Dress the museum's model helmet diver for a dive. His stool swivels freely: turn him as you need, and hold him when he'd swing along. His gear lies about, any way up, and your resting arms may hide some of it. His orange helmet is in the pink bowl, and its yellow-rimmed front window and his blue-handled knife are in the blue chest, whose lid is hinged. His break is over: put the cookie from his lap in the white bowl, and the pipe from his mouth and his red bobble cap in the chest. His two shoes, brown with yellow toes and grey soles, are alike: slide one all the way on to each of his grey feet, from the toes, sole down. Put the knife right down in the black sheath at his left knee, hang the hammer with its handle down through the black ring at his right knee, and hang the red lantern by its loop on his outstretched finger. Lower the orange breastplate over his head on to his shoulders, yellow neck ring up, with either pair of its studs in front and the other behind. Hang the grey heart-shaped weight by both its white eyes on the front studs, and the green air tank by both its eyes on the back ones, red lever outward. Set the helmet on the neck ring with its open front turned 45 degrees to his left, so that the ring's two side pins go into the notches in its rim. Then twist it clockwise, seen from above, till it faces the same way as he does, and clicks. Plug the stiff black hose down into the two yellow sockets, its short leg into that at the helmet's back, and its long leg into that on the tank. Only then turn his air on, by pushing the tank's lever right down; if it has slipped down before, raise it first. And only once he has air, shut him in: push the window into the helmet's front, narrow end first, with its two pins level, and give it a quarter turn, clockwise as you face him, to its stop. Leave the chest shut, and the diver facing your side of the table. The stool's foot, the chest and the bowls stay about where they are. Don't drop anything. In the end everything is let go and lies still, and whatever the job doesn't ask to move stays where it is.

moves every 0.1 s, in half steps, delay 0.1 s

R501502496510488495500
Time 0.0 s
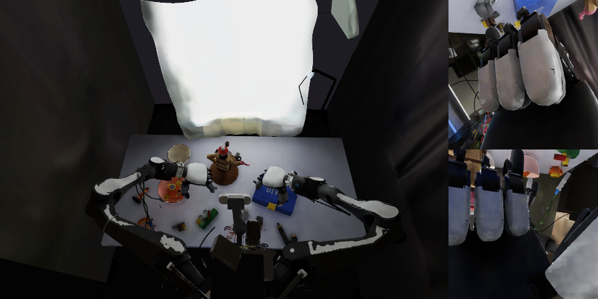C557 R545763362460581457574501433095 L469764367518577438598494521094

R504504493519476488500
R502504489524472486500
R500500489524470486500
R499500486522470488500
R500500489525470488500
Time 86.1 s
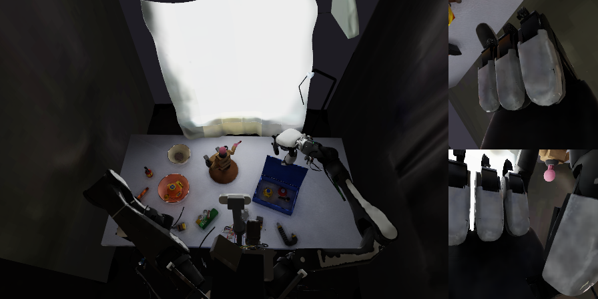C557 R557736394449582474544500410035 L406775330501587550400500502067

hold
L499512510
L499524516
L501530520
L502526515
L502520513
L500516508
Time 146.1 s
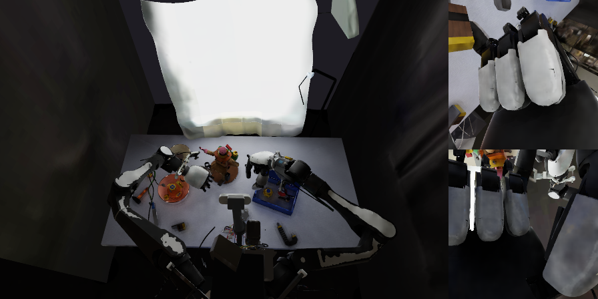C557 R525735366433562459533476409044 L470775388501600502584500446029

L509506511
L509506511
L509506511
L509506511
L509506511
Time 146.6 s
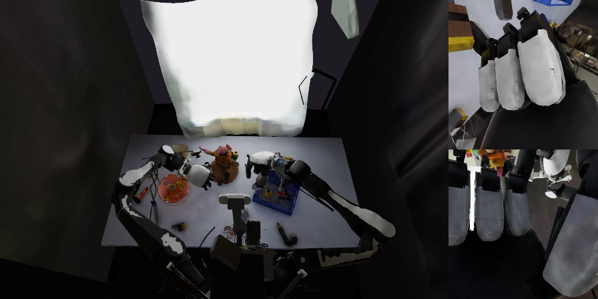C557 R525735366433562459533476409044 L471776390500600502584501446029

L509506511
L509508511
L507506510
L509508511
L509508511
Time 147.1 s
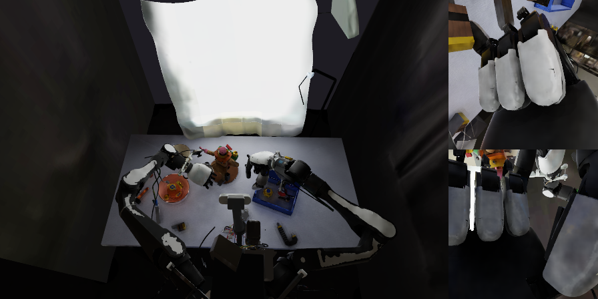C557 R525735366433562459533476409044 L473778393500600501584500446029

L509508511
L510506509
L509508511
L507506510
L506504505
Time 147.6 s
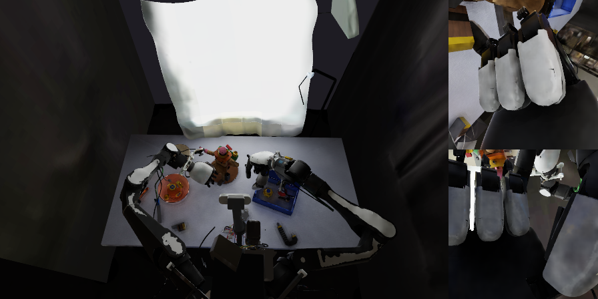C557 R525735366433562459533476409044 L474780395501600501584500446029

L504502504
L504502504
L504502504
L506502503
L506502503
L503502503
L500500500
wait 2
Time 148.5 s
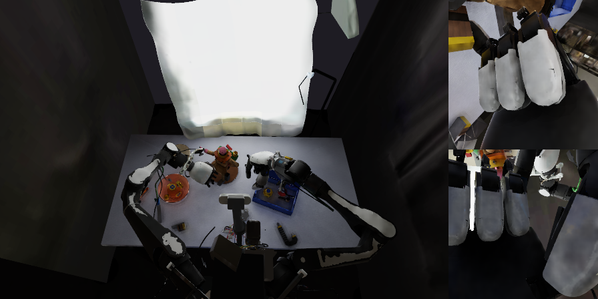C557 R525735366433562459533476409044 L474780395500600501584500446029

hold
hold
L499500501500500500526
L500500500500500500526
L500500500500500500522
L497498494497502500512
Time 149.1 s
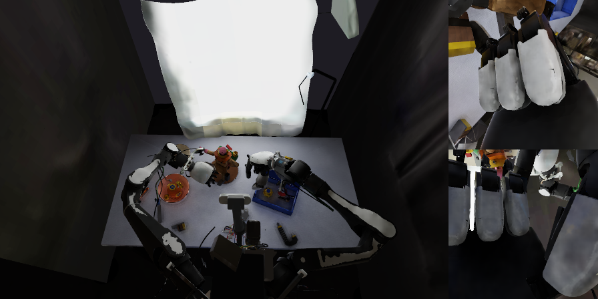C557 R525735366433562459533476409044 L474780396500600503585501447040

L497498494497502500508
L497498497499502499506
L499498499499500499505
L497500500499500501505
hold
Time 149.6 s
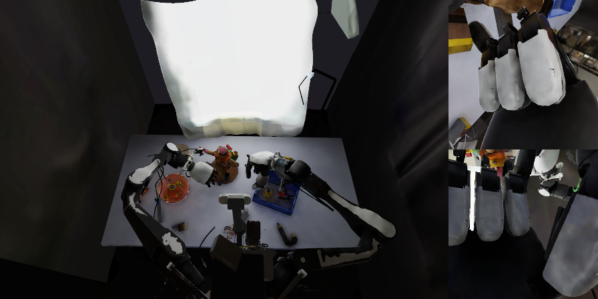C557 R525735366433562459533476409044 L474780395501600501584500446044

L495490493
L491478486
L482458470
L469442463
L472458477
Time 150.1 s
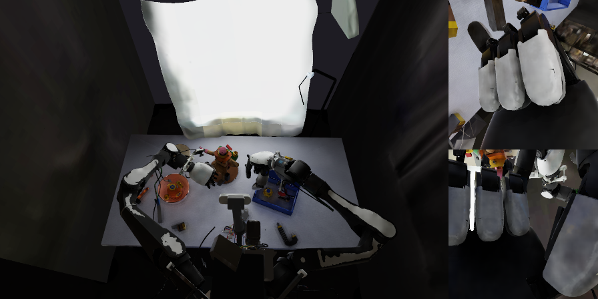C557 R525735366433562459533476409044 L474774390501600500583499445045

L481480494
L490496502
hold
hold
hold
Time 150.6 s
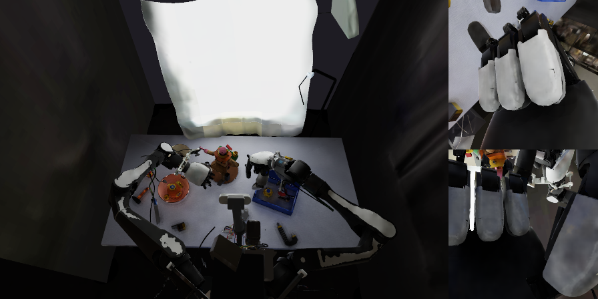C557 R525735366433562459533476409044 L471771389501600501584500446045

hold
R509496508494506503500 L482490478503508494500
R518492519489512506500 L466480455505518488500
R525490526486516509500 L449476437504522487500
R527490527486518509500 L444478437504518490500
R526490524486518509500 L448480436504518490500
R526490524488516508500 L451484433504518490500
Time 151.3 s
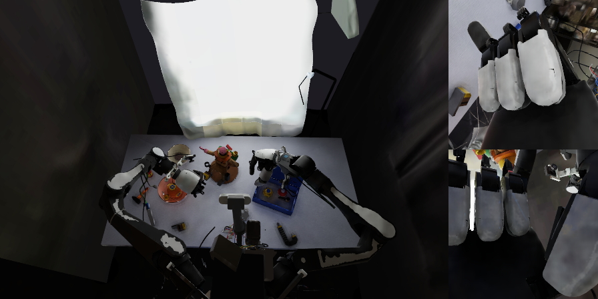C557 R529733369426555460526469409044 L464767378512599506574495433045

R520492516492512506500 L464490453500510494500
R520492516492512506500 L467496453501510496500
R523492519489514509500 L469498445505514494500
R528490523486516509500 L460502425504518496500
R522494518492510506500 L470500450501512499500
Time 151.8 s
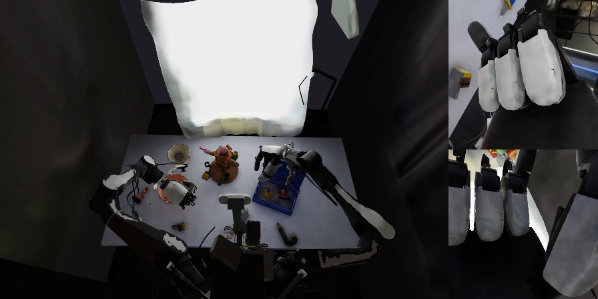C557 R534731374419546464518462409044 L457766365521597509563494423045

R510498509497504503500 L471504449501512499496
L475506442505516494500
L464512424503520497500
L475508450503512500500
L476520456503512500500
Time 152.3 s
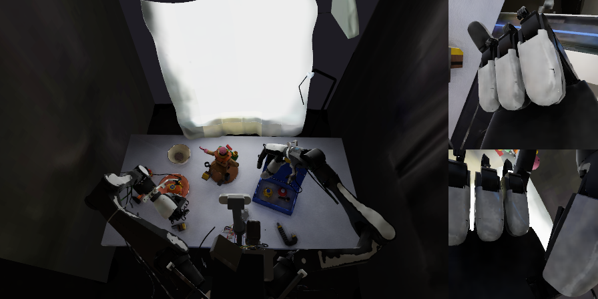C557 R535731375417544465516460410044 L451767351526596510551495414045

L475532453507516495500
L471542443503518500500
L480534457501512501500
L487530467501510499500
L489530474501508499500
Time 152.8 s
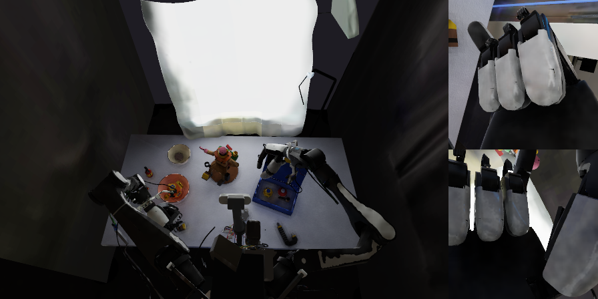C557 R535730375417544465516460410044 L446773342530595512540499409045

L489530476500508500500
L491526481500506500500
L491520483500506500500
L491516486
L493514490501504499500
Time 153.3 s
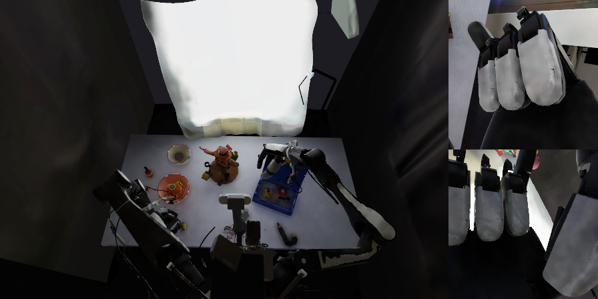C557 R535730375417544465516460410044 L444778337532594511535500406045

L493514490
L493516490500504500500
L494514489
L497508494
L497504497
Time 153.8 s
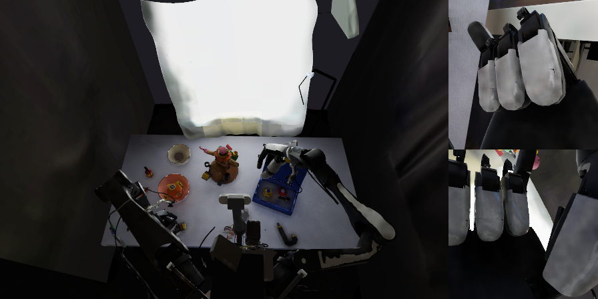C557 R535730375417544465516460410044 L443781335533594511532500405045

hold
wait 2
L503516500
L507530501
L511534502500498500500
L513530501
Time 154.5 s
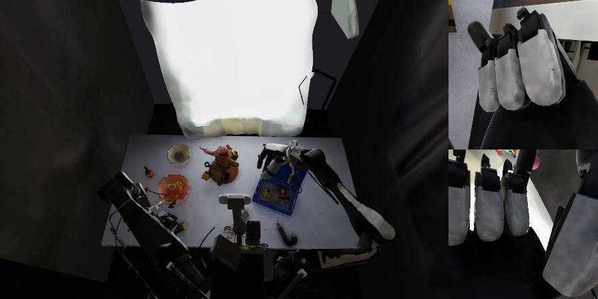C557 R535730375417544465516460410044 L443785335532594511533500405045

L510522501
L509516502
L507514504
L509516502
L509516502
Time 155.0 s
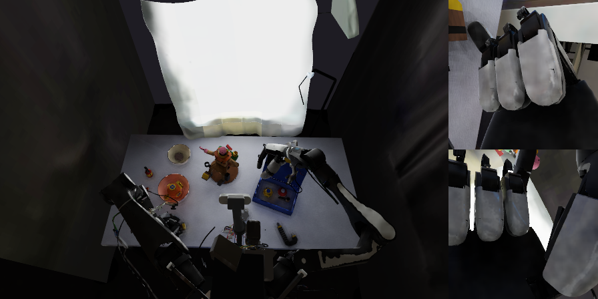C557 R535730375417544465516460410044 L445789335532594511533500406045

L509516502
L506510503
L503504503
L501502501501500499460
L501500501501500499460
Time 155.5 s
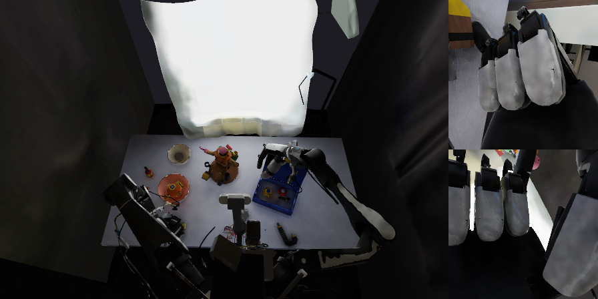C557 R535730375417544465516460410044 L446791335532594511533500406032

L501500501500500500471
L501500501500498500478
L500500500500500500478
L500500500500500500478
hold
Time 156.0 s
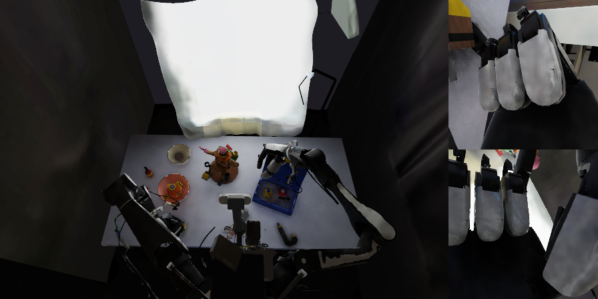C557 R535730375417544465516460410044 L446791336532594512533500406026

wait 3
R520498478 L500486500
R541496456 L500472500
R550496446 L500466500
R553498443 L497450503
R553500440 L497438503
R549502441 L497434503
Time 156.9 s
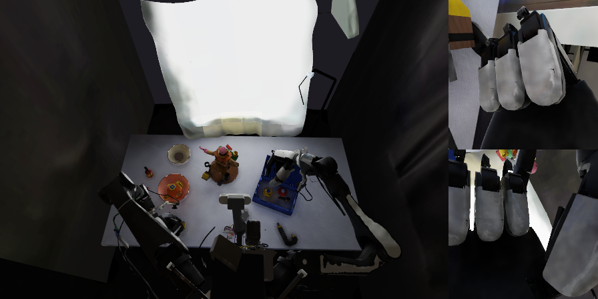C557 R545730366417544465517460410044 L447785335533594511533500406026

R530502465 L519446518508494500490
R511500485 L542458531517490499490
R501500496 L554464536520488496490
R497498497 L557466536520486496490
R496498499 L558468534520486496490
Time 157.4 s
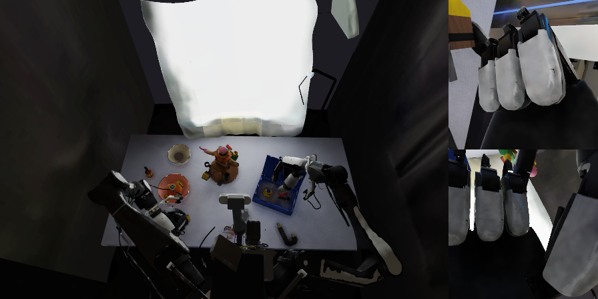C557 R550730360417543466515459410044 L454774340532592521539507408026

L564466537520484496490
L541476524513490498490
L539474523514490497490
L548472528517488497490
L564464534521484495490
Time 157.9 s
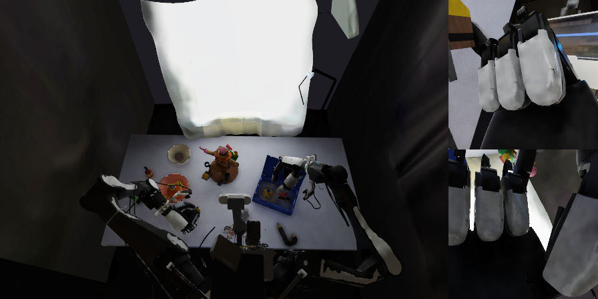C557 R550730360417543466516459410044 L466769347530588536549518415026

L542474520514490497490
L540474521514490497490
L548472528517488497490
L562464536521484495490
L540476518514490497490
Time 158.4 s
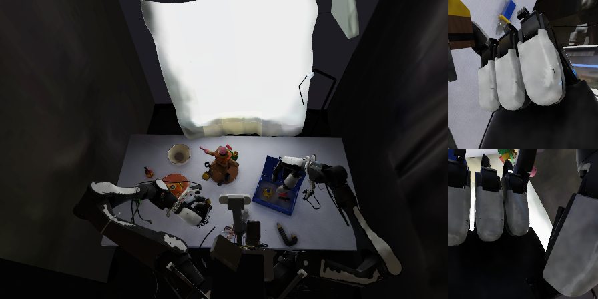C557 R550730360417543466516460410044 L478763354528581551559528424026

L540474518515492495490
L549472526517486497490
L561464534521484495490
L566460529522484493490
L565460527525484493490
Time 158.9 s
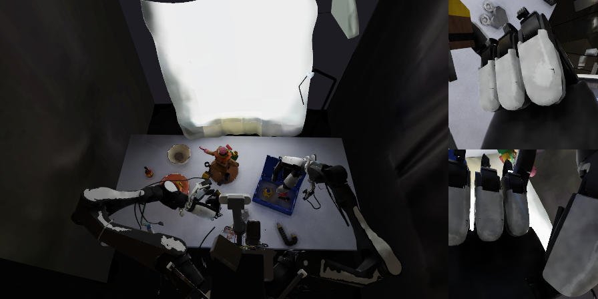C557 R550730360417543466516460410044 L489755362521571567569538439026

L562462522522486493490
L563462520521486492490
L566458523524484489490
L557462518521488489490
L556462516519488488490
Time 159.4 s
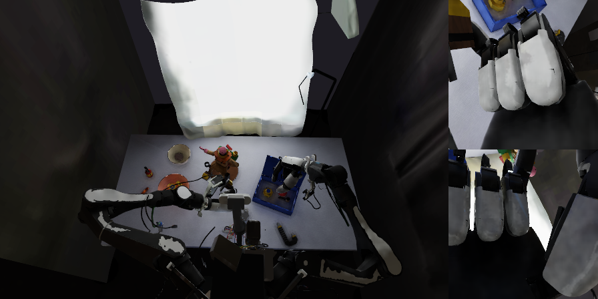C557 R550730360417543466516460410044 L502746369513556582580543457026

L556456522524484486490
L545466517519488488490
L543468515518488487490
L542466522521486484490
L535470518521490486490
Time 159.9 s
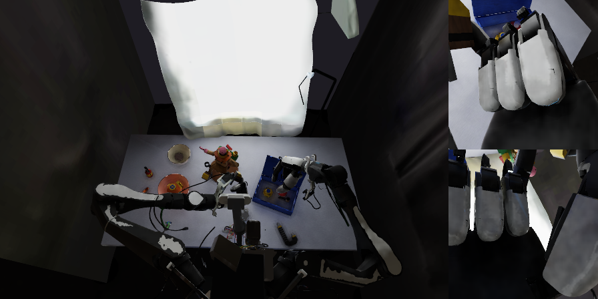C557 R550730360417543466516460410044 L511738375505543590589539477026

L534470510524496489490
L526480513517492488490
L523480516515492487490
L520486511512494490490
L517488505511496491490
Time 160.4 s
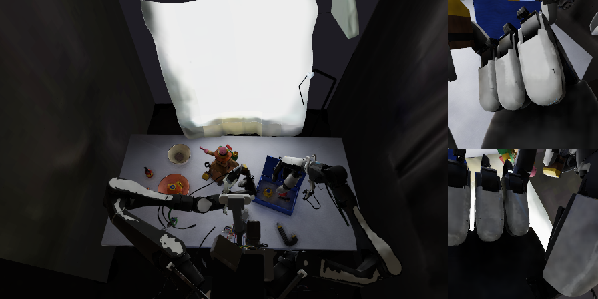C557 R550730360417543466516460410044 L516733378503529596593534486026

L513490504508496491490
L513490504510496493490
L512490505510496493490
L513490504508496491490
L513488504508496491490
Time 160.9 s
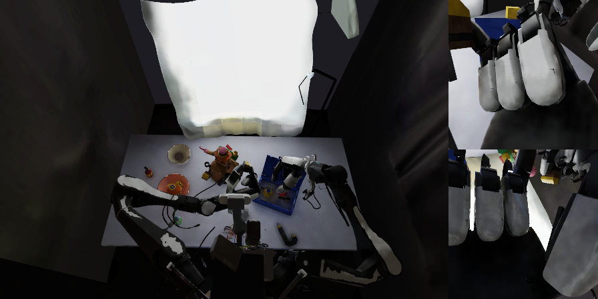C557 R550730360417543466516460410044 L519730380501520598596528493026

L509494502505496494490
L506500500
hold
hold
hold
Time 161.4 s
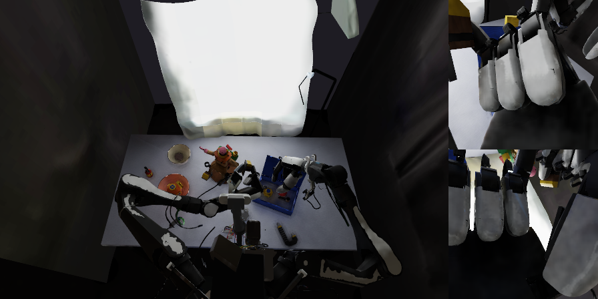C557 R550730360417543466516460410044 L520729380500518598597526495026

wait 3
R484494523496504502505
R469486548490506505505
R460482564492502503505
R473490544496500502505
R469490542496500502507
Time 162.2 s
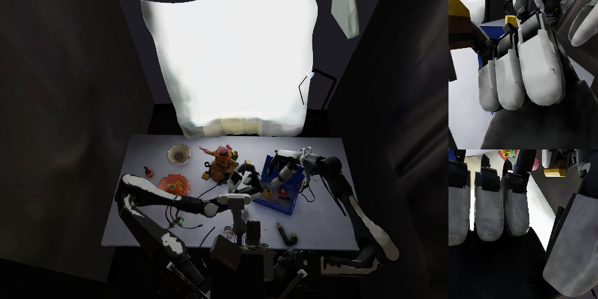C557 R543727368414539466515456411044 L520729380500518598597526495026

R465488552492504503507
R459486565490504502506
R469490542494502500505
R462494535494502500505
R455494534492504503506
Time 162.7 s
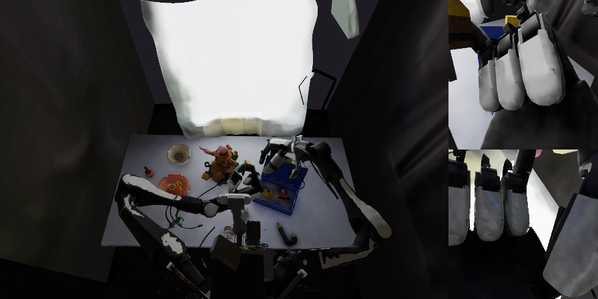C557 R536724378411533468512450414046 L520729380500518598597526495026

R452494537493502502505
R466496523497500500505
R470504505500498500505
R473510494500498500505
R477514492500500497505
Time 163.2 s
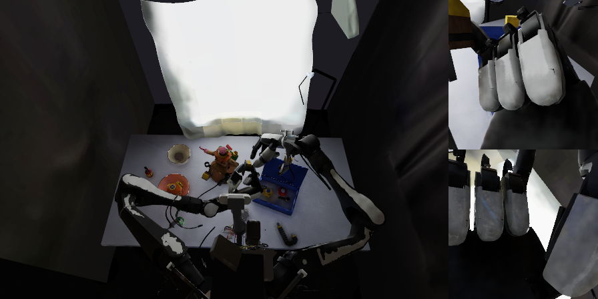C557 R528723383410531468512448416046 L520729380500518598597526495026

R478510491500500497505
R484506494501498499505
R487506493500498500505
R487508493500500500505
R487508493500500500505
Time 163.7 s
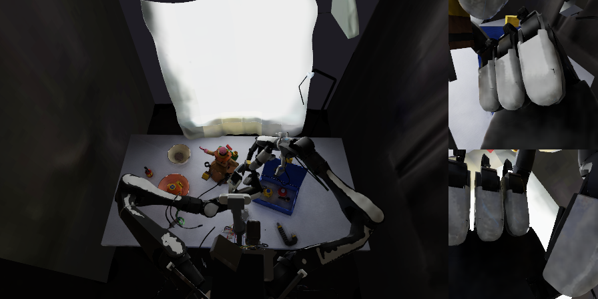C557 R524725381410531468511447416046 L520729380500518598597526495026

R486508495501498499505
R488506495501498499505
R493504496500498500505
R497502497500500500505
R500502500500500500460
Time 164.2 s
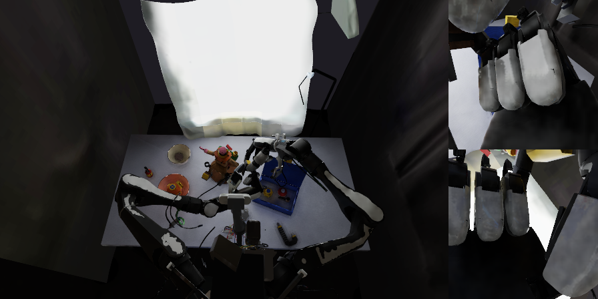C557 R522726380411531468512448416047 L520729380500518598597526495026

R500502500499500499460
R501502501499500499464
R501502501500500500475
R500502500500500500475
R501502501500500500475
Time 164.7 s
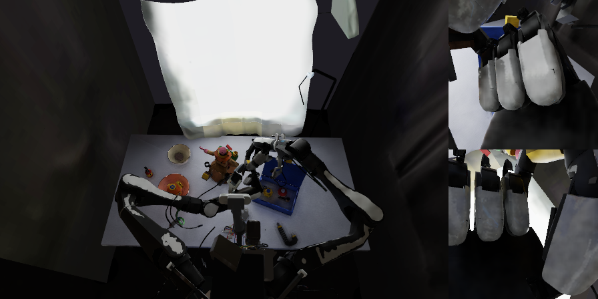C557 R521726380411532468512448415028 L520729380500518598597526495026

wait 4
L499498501500500500518
L500498500500500500518
L500500500500500500515
L500500500500500500509
L500500500500500500506
L500500500500500500505
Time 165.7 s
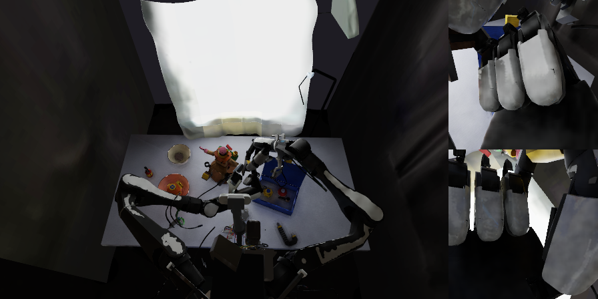C557 R521726380411532468512448416028 L520729380500518598596526495033

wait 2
L501492490
L502484480
L505470459
L509462443
L507474460
